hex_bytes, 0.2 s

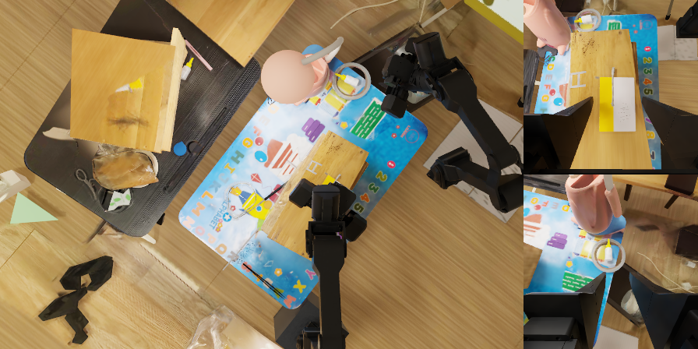R 305 1368 292, -48 85 22, 38 -2 92, 34. L 162 1352 -6, 19 88 44, 83 10 -56, 73. Camera 1485, 0 100 4, 100 0 0

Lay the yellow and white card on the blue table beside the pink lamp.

8008008008008008009A57F280581B80480C809226
